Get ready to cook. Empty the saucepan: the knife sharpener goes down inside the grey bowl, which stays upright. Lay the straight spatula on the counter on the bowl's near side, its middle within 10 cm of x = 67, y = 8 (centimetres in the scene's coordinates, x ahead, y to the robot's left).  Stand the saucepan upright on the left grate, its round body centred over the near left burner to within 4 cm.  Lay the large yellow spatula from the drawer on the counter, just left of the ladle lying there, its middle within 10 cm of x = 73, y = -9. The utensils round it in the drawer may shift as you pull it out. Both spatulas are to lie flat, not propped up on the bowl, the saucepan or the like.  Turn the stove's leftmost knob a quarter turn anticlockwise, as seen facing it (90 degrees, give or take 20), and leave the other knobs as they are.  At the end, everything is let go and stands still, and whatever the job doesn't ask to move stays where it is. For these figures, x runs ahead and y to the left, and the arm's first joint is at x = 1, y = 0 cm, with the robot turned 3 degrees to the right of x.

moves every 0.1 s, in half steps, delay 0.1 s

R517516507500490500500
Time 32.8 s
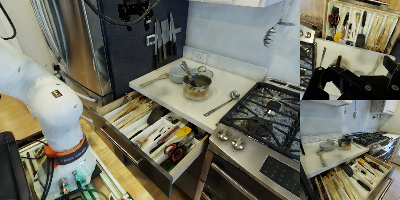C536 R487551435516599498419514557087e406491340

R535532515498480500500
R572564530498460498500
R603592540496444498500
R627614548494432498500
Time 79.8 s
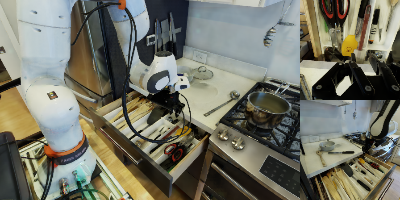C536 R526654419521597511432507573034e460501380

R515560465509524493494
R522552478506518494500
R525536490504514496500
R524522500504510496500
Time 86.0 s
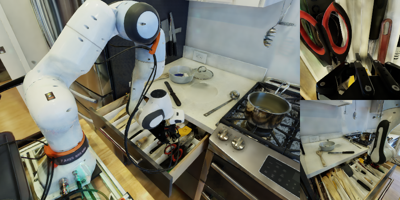C536 R527689414525596512442505582018e482528394

R502434500475500536490
R502408500469498544490
R489392489469498544490
R478384478471496542490
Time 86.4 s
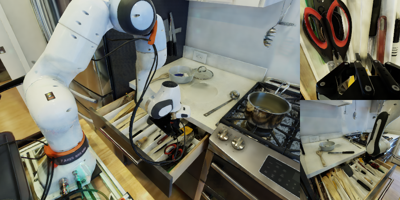C536 R528683415507600499443505582018e478521391

R449402454480494529490
R429422434489494517490
R427404432498494504490
R433374435502494496490
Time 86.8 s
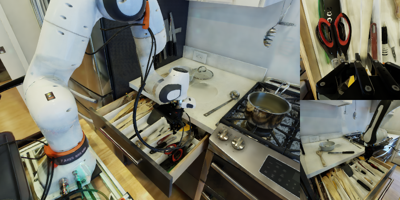C536 R525673412496600492442504582018e472512386

R452344450505494490490
R463324463509494485490
R464348469507494488490
R460378469505494492490
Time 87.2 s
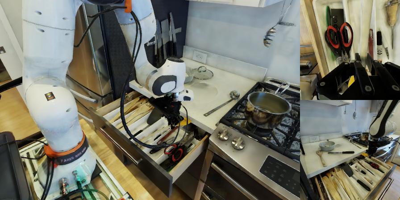C536 R522654409503600497443504582018e460500377

R460422471500494496490
R464454471
R470476474496496502490
R474484476496496502490
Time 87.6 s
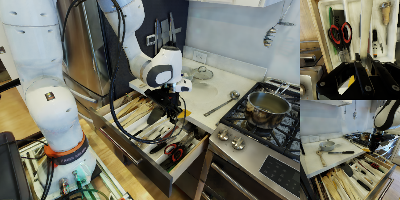C536 R520646408505600499442504582018e451494370

R478486478496496502490
R480484478496496502490
R481484483
R487486491
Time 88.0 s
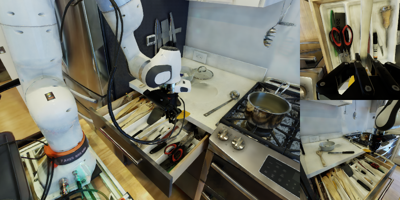C536 R518645405504600497441505581018e450494369

R490490497
R496496502
hold
R502504502
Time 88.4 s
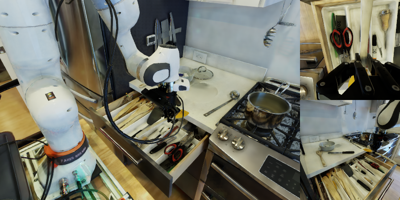C536 R517643405504600497440505580018e447493368

R504504500
R504504500
R504504500
R504504500
R504504502
R504504502
R504504502
R504504502
R504504502
R504502502
R506500502
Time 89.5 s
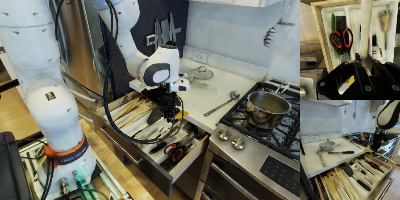C536 R517644405504600497441505580018e448493368

R504500502
hold
hold
hold
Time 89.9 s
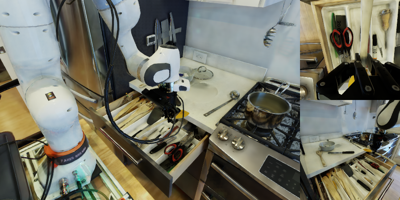C536 R517644405504600497441505580018e448493368

hold
R515500515
R530500530
R562500561504500500490
R584502587506502500490
R606506610508502501490
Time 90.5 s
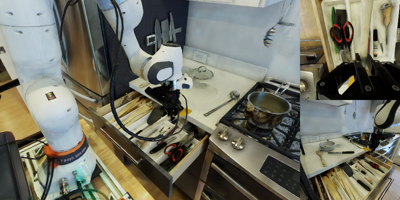C536 R524642411506600498441505581018e452495371

R617510623508502503490
R625514630508500505490
R628516632508500505490
R630518632510498505490
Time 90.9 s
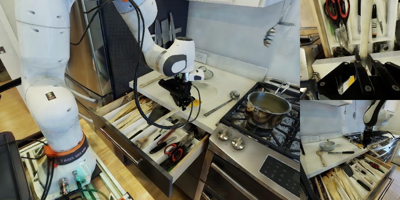C536 R542642428508600502442503581018e461502380

R632516632510498503490
R632516632510498503490
R632514632512498503490
R627520628512500505490
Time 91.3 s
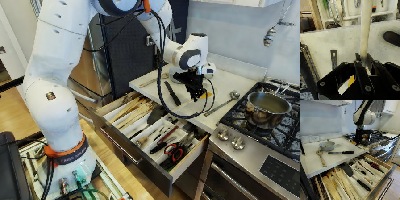C536 R560642446509599505442502581018e472514388

R619526621512500505490
R603546602510500505490
R586564585510500505490
R563572563510500505490
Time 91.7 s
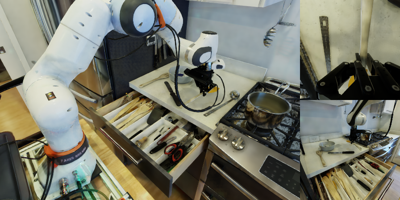C536 R575647460510599507441500581018e481529395

R547572548508502505490
R532556532508502507490
R522538524508502507490
R517516519508502505490
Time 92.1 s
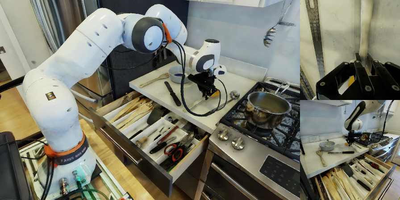C536 R580657465509599507441500581018e485540399

R511502515508502505490
R505502510508502505490
R501502508508502507490
R501502508508502507521
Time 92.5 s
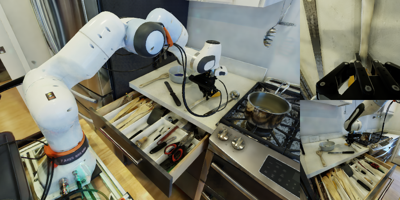C536 R581658466510599507441500581018e486543399

R499502508508502507521
R500502504506500504522
R500500502504498502513
hold
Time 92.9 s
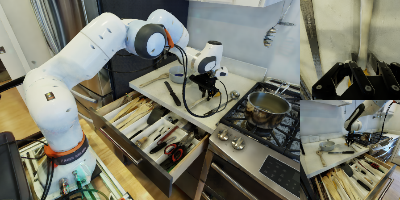C536 R581658466508599510443497582040e487544399

hold
hold
hold
hold
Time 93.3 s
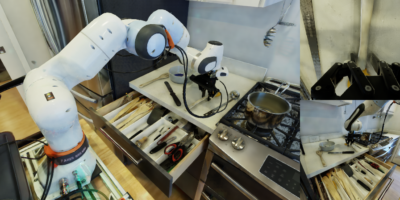C536 R581658467508599511442496581039e487544398

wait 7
R496478496
R492456493
R487412483500504502500
R480374472500506502500
R472368426508532505505
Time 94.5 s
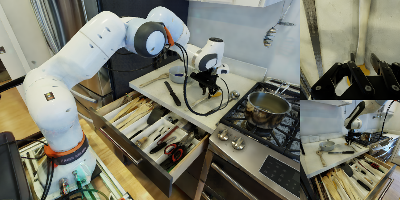C536 R582650467508599511442496581039e486538396

R463376383514556505505
R458416338517582507510
R456448312521598508506
R451472304523606508511
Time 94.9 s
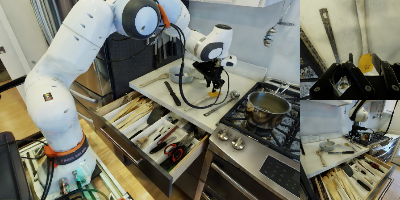C536 R582634451509598517471486595050e480522388

R449482304525610508506
R448480308525612508511
R450476312526612506506
R452472316524608506512
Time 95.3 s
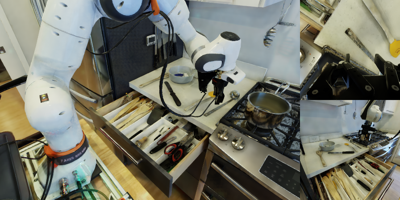C536 R579632422516596524526473593061e474510377

R453472320524604506506
R457472330518578503506
R460474339512556501500
R474500370506532500500
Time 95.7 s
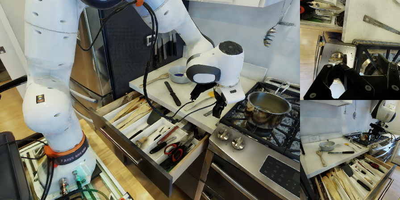C536 R575630396523594525563466570068e468502369

R485526401502518498500
R500556450500508498500
R511576487
R521590510
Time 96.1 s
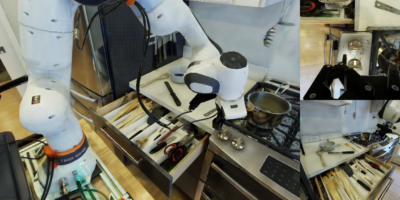C536 R573634384524594526568465564069e468502365

R531596518
R537588517
R541578511
R538558505498502496500
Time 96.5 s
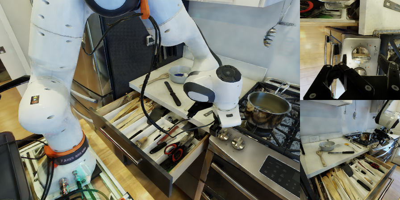C536 R574646388523594526568466565069e475508368

R534544503498502494500
R528526498498502494500
R522514496498502496500
R518508495
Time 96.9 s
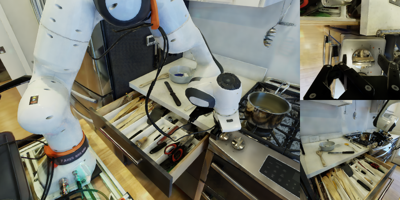C536 R576651389523594526568465565069e479511368

R516504495
R514506495
R513506493
R512506495
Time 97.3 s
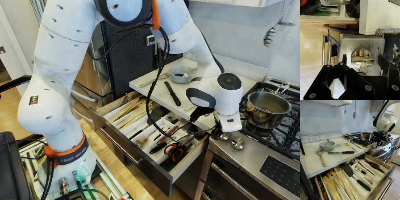C536 R577651389524594525568465565069e480512369

R508506497
R506504498
hold
hold
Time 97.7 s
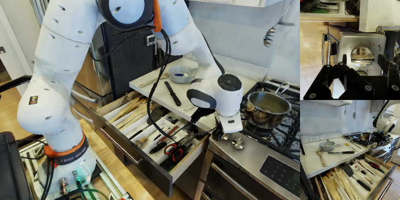C536 R578652388525594525568465564069e481513369

hold
hold
hold
R498498500500500500460
R498498500500500500460
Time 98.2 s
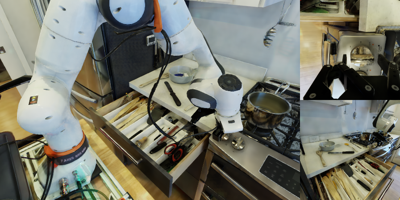C536 R579652388525594525568465564066e481513368

R498498500500500500460
R498498500500500500460
R498498500500500500460
R498498500500500500460
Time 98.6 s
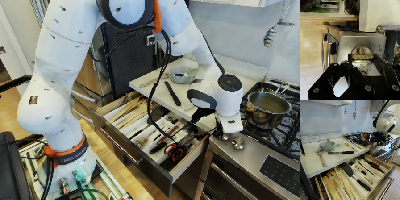C536 R579652388525594525568465564050e481513368

R498498500500500500460
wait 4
R498498500496486496490
R498498500491472491490
R498498500483442485490
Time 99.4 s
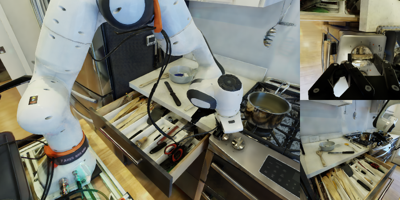C536 R579652388525594525564465568050e481513368

R498498500478418478490
R500498500470396472490
R500498500468384470490
R500498500466380467490
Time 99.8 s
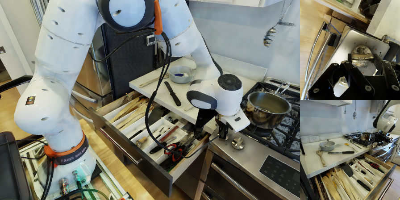C536 R579652388525594524522470593050e482513365

R500498500466378467490
R500498500468386470490
R500498500470394472490
R500498500476412476490
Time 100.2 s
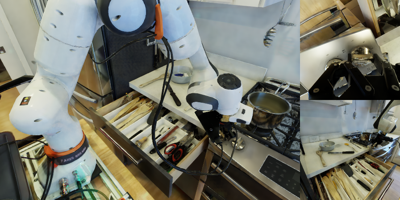C536 R579652388526594524462487591050e482513361

R500498500479426480490
R500498500485444485490
R500498500489458489490
R500498500492474493490
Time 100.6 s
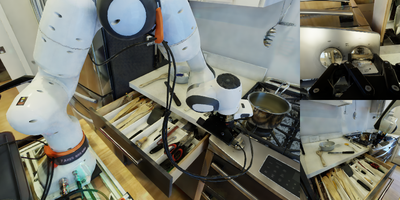C536 R579652388526594524434499575050e483513358

R500498500496484496490
R500498500498492498490
R500498500498494498490
hold
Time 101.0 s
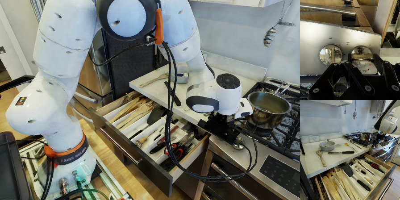C536 R579652388526594524431500572050e483513358

hold
R500498500500498500514
R500498500500498500514
R500498500500498500514
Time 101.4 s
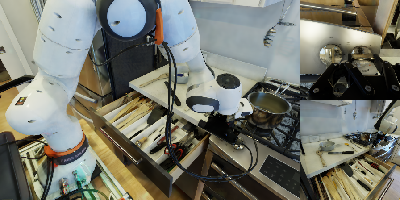C536 R579652388526593524430501571055e483513358

R500498498500500500509
R500500496
R498502496
R498502496
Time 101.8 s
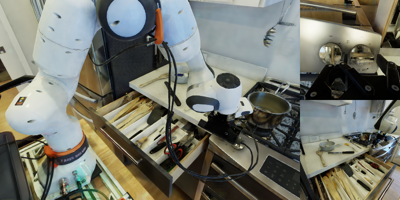C536 R579651388526593524430501571064e482512357

R498502498
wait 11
R492482495
R489462491
R475420480
R464384471
R454362466
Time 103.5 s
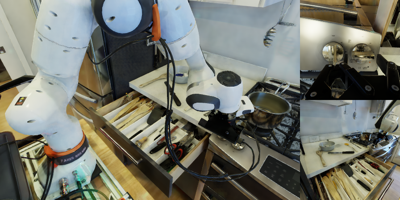C536 R578645386526593524429502571064e478509357

R449354462
R450380468
R456410475
R465450483
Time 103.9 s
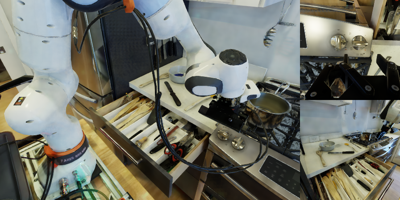C536 R574626382527593524429502571064e466499356

R477478490
R484494495
R490500497
R494498498
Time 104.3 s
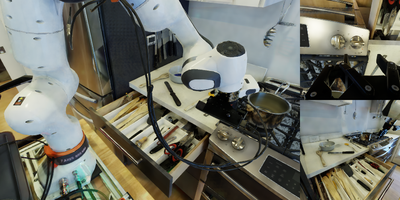C536 R571624381526593524429502571064e461497356

R496496498
R498494498
R498494500
R500494502
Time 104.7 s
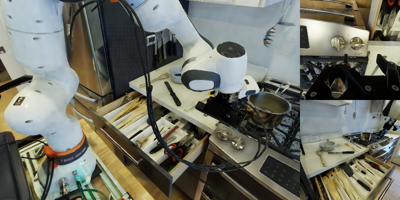C536 R571624380526594524430501571064e461497356

R500496504
R500498504
hold
hold
